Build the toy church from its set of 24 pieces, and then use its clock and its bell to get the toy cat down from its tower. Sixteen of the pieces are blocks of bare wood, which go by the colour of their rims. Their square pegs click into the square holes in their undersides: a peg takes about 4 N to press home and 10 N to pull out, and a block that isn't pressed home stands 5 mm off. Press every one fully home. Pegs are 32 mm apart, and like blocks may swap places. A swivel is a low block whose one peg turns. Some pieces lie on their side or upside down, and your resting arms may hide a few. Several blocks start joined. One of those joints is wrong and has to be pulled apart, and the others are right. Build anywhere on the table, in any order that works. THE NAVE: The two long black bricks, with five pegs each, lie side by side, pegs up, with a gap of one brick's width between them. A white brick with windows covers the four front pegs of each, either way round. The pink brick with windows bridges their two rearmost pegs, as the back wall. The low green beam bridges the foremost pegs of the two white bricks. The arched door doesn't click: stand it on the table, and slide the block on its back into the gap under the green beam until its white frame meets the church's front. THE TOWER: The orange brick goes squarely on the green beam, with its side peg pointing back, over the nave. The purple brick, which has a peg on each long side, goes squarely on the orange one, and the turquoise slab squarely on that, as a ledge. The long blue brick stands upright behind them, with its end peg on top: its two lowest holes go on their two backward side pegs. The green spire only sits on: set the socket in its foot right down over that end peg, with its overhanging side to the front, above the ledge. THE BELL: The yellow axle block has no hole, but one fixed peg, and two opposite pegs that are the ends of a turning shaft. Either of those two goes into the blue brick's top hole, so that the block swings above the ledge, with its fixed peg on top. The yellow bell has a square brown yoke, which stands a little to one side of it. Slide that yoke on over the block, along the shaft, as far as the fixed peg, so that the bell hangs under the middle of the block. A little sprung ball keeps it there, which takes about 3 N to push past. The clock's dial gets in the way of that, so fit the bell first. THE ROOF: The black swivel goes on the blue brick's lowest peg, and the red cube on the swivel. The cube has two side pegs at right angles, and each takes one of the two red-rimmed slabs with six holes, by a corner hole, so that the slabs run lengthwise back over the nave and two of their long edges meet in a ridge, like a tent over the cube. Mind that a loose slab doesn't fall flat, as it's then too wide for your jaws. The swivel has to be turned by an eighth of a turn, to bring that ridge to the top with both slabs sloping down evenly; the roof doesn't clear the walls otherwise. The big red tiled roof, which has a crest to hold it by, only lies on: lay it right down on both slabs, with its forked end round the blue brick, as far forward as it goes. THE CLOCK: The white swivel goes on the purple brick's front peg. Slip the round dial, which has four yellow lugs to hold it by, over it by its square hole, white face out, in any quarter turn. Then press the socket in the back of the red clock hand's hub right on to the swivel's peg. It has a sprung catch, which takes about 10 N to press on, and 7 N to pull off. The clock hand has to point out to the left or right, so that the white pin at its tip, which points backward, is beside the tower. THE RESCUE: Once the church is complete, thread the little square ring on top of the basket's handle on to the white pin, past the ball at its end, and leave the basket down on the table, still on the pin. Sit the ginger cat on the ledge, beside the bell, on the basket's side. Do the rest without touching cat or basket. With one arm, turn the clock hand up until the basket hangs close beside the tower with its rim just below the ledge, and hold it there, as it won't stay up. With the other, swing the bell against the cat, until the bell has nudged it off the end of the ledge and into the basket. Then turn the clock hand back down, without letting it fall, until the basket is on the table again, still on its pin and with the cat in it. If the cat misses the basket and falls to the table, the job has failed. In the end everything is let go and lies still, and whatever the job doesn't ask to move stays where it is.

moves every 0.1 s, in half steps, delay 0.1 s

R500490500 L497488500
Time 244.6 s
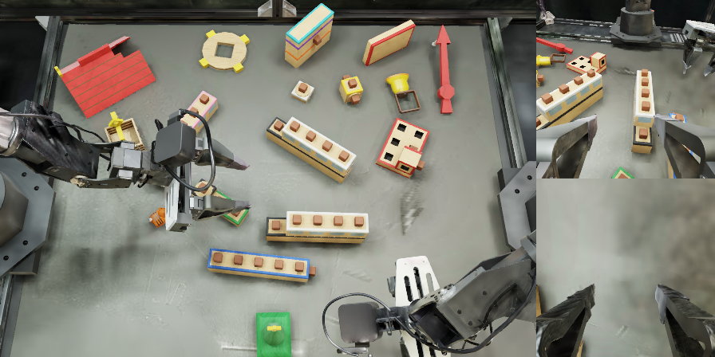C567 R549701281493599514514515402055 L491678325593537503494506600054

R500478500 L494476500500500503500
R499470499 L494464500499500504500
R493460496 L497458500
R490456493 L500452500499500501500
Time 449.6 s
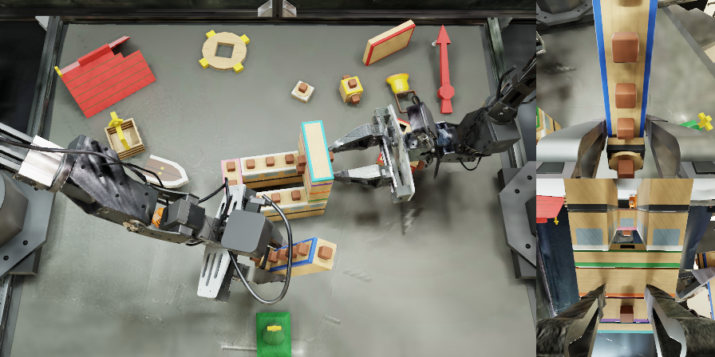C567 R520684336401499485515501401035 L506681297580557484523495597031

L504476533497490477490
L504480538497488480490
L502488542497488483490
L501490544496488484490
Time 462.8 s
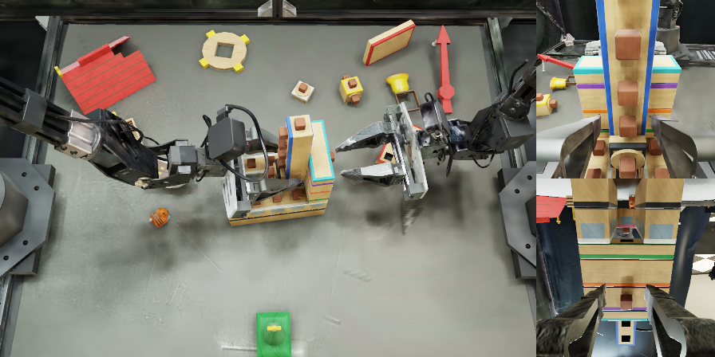C567 R526684337401500485515501401035 L510683336596525514485499599047

R528490500 L477488491
R531490500 L473490490
R535490502 L472490488
R537490503 L472488488
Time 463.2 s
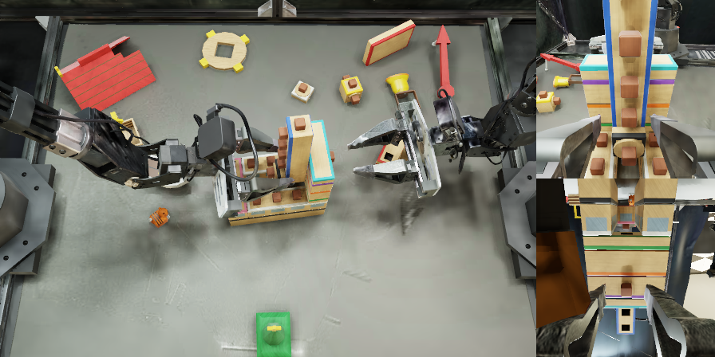C567 R530683338401500485515501401035 L506682336596525515485499599047

R531492500 L478490488
R521490504503500497520 L473490487
R513486507509500494520 L466488485
R510486510510500493511 L462488484
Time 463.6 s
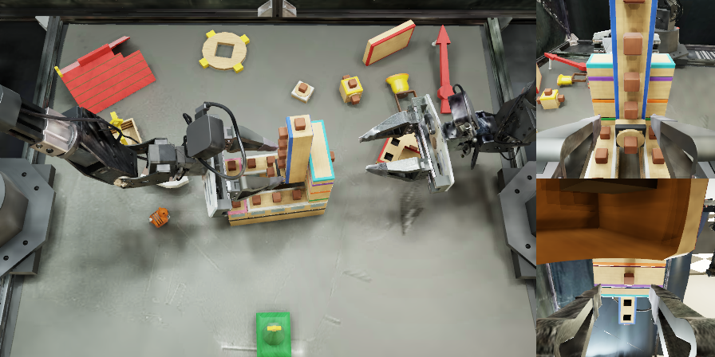C567 R534681340401501485515503401048 L503680336596525515484500599047

R508486509510500493500 L462490481
R508492506506500494500 L473494484
R499488507506502494500 L473492484500502500489
R494486511507504493500 L468494484499502501489
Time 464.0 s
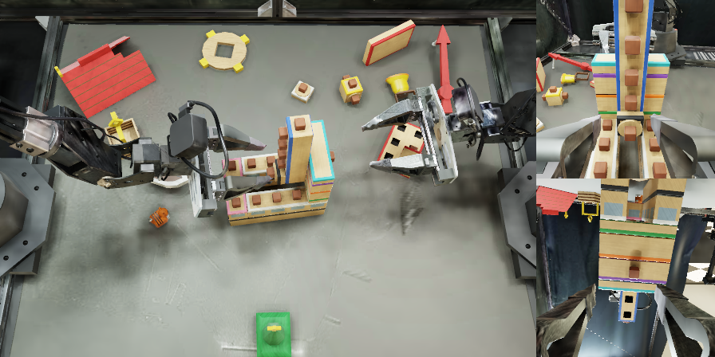C567 R535679341401505486515509402054 L498679335596524515484500599045

R487480515510504493500 L463490483497502500493
R484478518511504494500 L461490483
R486480514510504496500 L466496483
R487482515511506494500 L476494484490500498500
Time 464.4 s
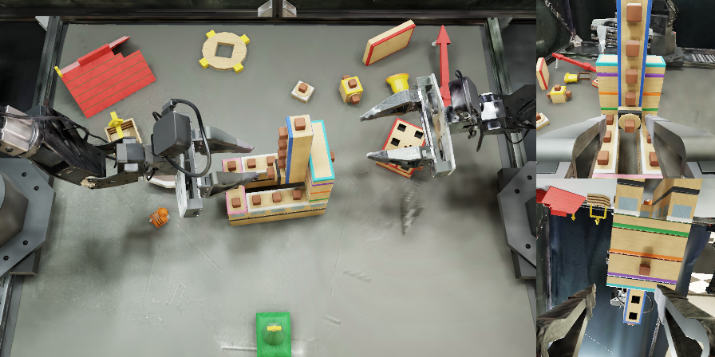C567 R534676344401510489512514402054 L493676334596524516483501599036

R484480521513508493500 L485492487483496494500
R481476524514508492500 L487490487479494493500
R486482517509506494500 L490494487485496493500
R486488520511508492500 L492488486479494490500
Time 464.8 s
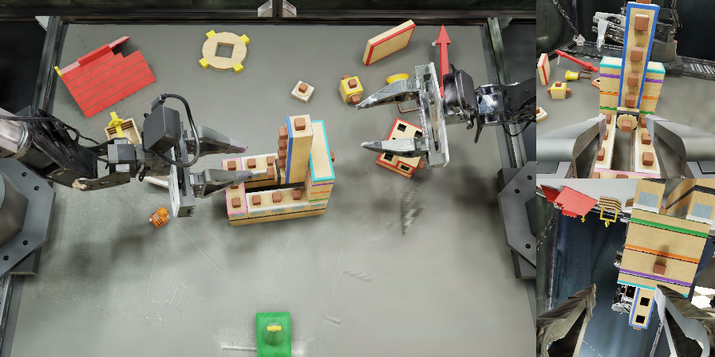C567 R532673347401515494509521403054 L491674334596522517480511597036

R484490524517510486500 L493482487470492487500
R484494527520512483500 L492480489463490485500
R486498525521512482500 L492476491463490483500
R488508525521512479500 L490478490463490483500
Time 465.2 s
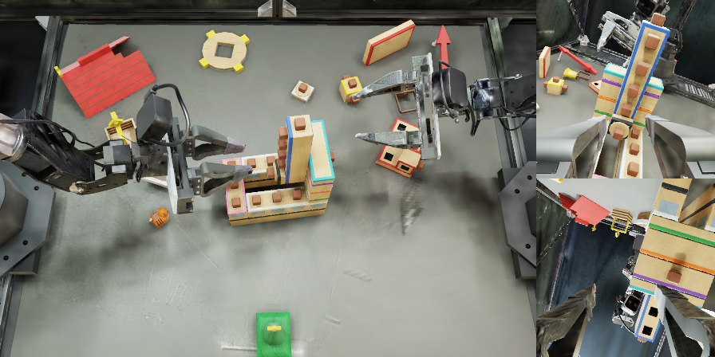C567 R530673351403525502506531405054 L491671333596517520475531592036

R490512524520512478500 L489480491463490483500
R493514521520510478500 L490478490462490481500
R496514518517510478500 L489478491462490481500
R496506513510506487500 L490490490478494488500
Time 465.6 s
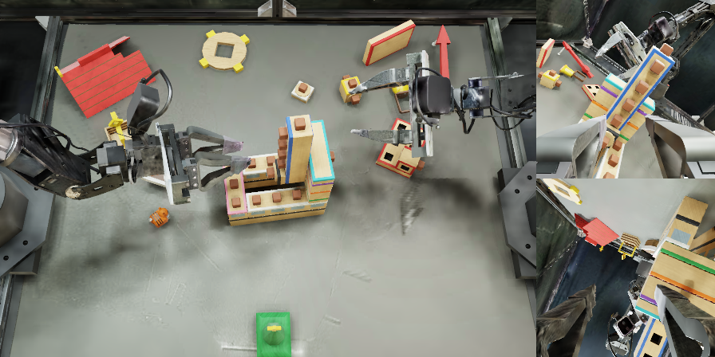C567 R530676355408538512506542410054 L491666333596510525474556579036

R497502511510506487500 L490492490479496490500
R500506511512506483500 L489490491475496488500
R497502508511506486500 L489490491479496490500
R499500507510504487500 L489490491480496491500
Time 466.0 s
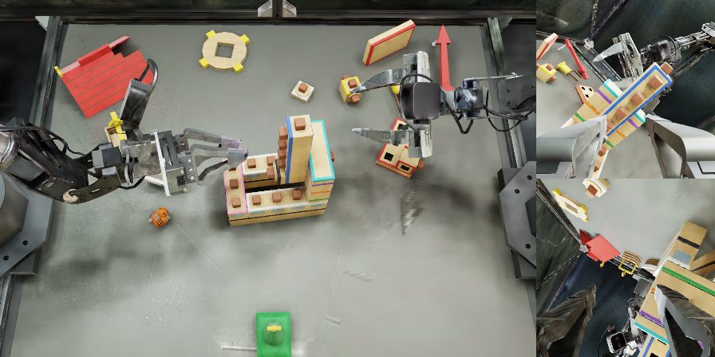C567 R531679356413547518508548413054 L490663334596506528475570567036

R500502506509504486500 L489492491479498490500
R501500507509504486500 L489492494479498490500
R499498504506504492500 L490496493486498494500
R499496501504502493500 L492496491489498494500
